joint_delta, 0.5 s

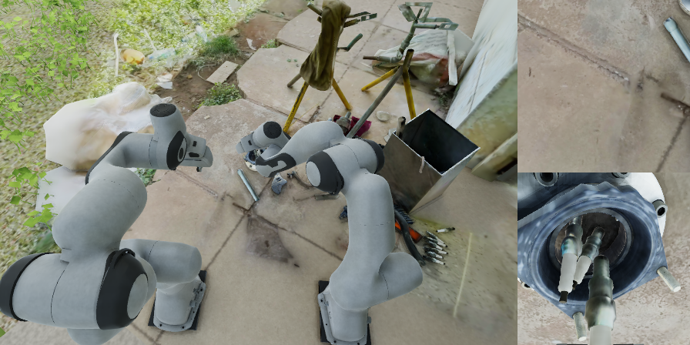R joints 20 42 9 -103 -29 175 -113, 624 83 125, 43 28 -86, -54 84 0, 12. L joints -1 -38 0 -158 -1 120 44, 333 299 324, 1 -1 -100, 2 -100 1, 78. Camera -196 8 1134, 55 3 -83, 8 -100 1

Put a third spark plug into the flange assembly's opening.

R530528460501494539520493
